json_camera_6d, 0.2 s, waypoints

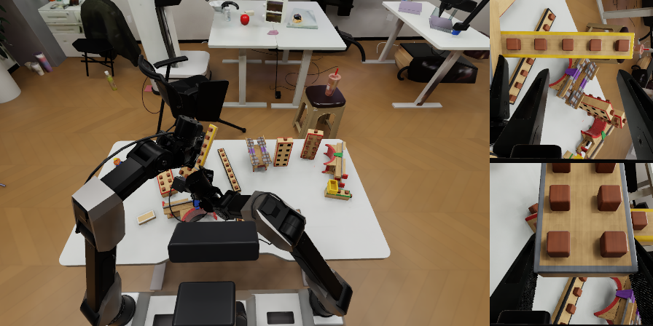R -177 47 822, -40 -41 82, 39 -89 -25, 64. L -154 -61 736, 5 -25 97, 38 -89 -25, 56. Camera 804, 1 -63 -78
{"right": {"position": [-0.177, 0.047, 0.822], "rotation": [-0.828, -0.218, -0.517, 0.390, -0.886, -0.250], "gripper": 0.064}, "left": {"position": [-0.154, -0.061, 0.736], "rotation": [-0.924, -0.380, -0.047, 0.379, -0.891, -0.251], "gripper": 0.056}}

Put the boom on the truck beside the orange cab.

{"right": {"position": [-0.179, 0.044, 0.818], "rotation": [-0.822, -0.215, -0.527, 0.393, -0.884, -0.252], "gripper": 0.022}, "left": {"position": [-0.151, -0.063, 0.736], "rotation": [-0.924, -0.380, -0.044, 0.378, -0.889, -0.258], "gripper": 0.057}}
